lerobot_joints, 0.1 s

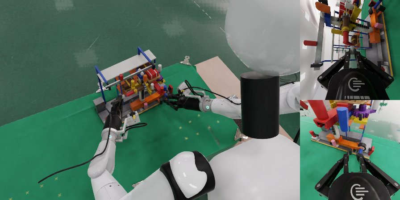R joints 60 -58 -90 76 -44 25 15, 542 -57 81, 74 41 -53, 48 -88 0, 28. L joints -34 61 11 -59 51 34 97, 575 180 186, 83 -47 -29, -34 -4 -94, 16. Camera -133 351 1196, 52 -24 -82, -42 -91 0
{"right_j1.pos": 60.2, "right_j2.pos": -57.9, "right_j3.pos": -89.5, "right_j4.pos": 76.0, "right_j5.pos": -44.5, "right_j6.pos": 25.5, "right_j7.pos": 15.1, "right_grip.pos": 28, "left_j1.pos": -33.6, "left_j2.pos": 61.0, "left_j3.pos": 11.2, "left_j4.pos": -59.3, "left_j5.pos": 50.6, "left_j6.pos": 34.3, "left_j7.pos": 96.5, "left_grip.pos": 16}

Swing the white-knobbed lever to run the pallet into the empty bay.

{"right_j1.pos": 56.7, "right_j2.pos": -54.3, "right_j3.pos": -83.3, "right_j4.pos": 76.4, "right_j5.pos": -55.1, "right_j6.pos": 21.0, "right_j7.pos": 21.3, "right_grip.pos": 28, "left_j1.pos": -35.5, "left_j2.pos": 62.0, "left_j3.pos": 9.7, "left_j4.pos": -55.9, "left_j5.pos": 50.0, "left_j6.pos": 36.8, "left_j7.pos": 99.5, "left_grip.pos": 0}
